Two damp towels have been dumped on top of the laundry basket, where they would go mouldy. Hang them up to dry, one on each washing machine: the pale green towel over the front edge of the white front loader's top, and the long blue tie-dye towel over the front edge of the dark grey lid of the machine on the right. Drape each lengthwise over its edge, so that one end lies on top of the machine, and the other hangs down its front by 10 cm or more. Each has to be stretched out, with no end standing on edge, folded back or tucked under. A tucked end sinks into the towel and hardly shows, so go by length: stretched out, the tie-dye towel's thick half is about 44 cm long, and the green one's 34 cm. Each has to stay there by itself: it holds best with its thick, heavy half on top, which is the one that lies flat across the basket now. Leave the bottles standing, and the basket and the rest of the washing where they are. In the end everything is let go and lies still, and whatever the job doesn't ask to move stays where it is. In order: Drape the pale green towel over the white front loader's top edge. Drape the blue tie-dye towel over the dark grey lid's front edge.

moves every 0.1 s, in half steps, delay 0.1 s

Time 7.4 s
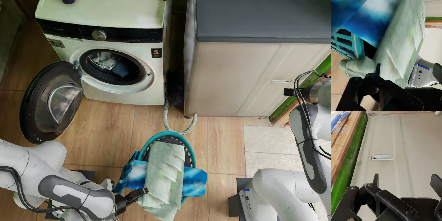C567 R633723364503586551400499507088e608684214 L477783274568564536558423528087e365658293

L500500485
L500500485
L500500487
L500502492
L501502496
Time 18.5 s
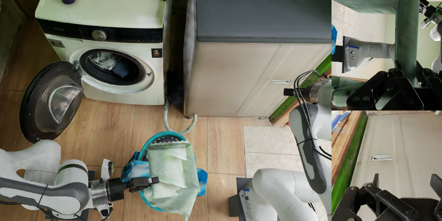C567 R633723364503586551400499507088e608684214 L494730279596517521516401505027e333674288

L511486499
L511486499
L509488498
L507496498
L505502497
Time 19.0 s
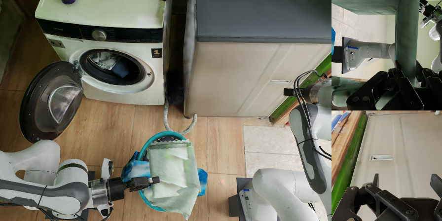C567 R633723364503586551400499507088e608684214 L495728279596517521516401503027e333674286

L502504499
L502506499
L502504499
hold
hold
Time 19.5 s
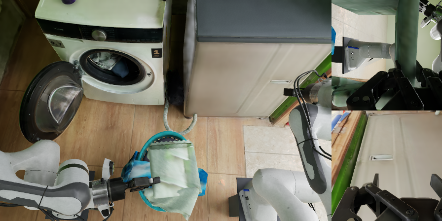C567 R633723364503586551400499507088e608684214 L495728279596518521517402503027e334673285

hold
hold
hold
L494456521501490496490
L488414540502482494490
L481374557502474492490
